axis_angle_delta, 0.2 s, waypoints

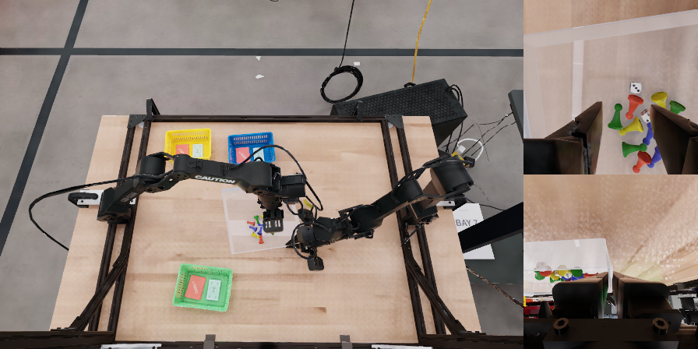R -96 -73 32, -12 77 -63, -99 -13 2, 2. L 8 -29 65, 0 -19 -98, -100 -6 1, 30. Camera -315 5 1036, 41 1 -91, 1 -100 -1

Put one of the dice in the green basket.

right position: 0.0 0.0 0.0; rotation: -0.13 0.90 0.42 0.1; gripper: 0.0
left position: -1.6 -0.6 -0.3; rotation: -0.11 -0.11 -0.99 3.8; gripper: 3.0
